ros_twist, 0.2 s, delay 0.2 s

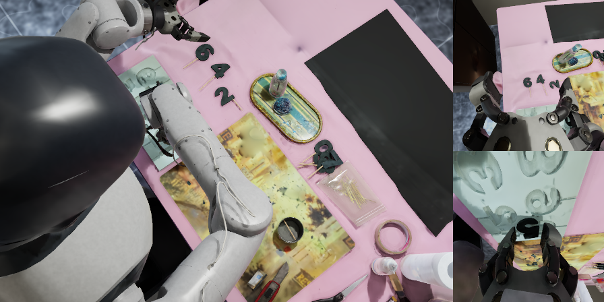R 270 133 22, -1 0 -100, 98 -17 -1, 51. L 462 294 221, 81 -14 -57, -16 -99 1, 121. Camera 170 -217 1206, 15 20 -97, 80 -60 0

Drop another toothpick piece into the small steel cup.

right_twist: {linear: {x: -0.004, y: 0.002, z: 0.077}, angular: {x: 0.00, y: 0.00, z: 0.00}}
right_gripper: {position: 0.050}
left_twist: {linear: {x: 0.000, y: 0.000, z: 0.000}, angular: {x: 0.00, y: 0.00, z: 0.00}}
left_gripper: {position: 0.121}
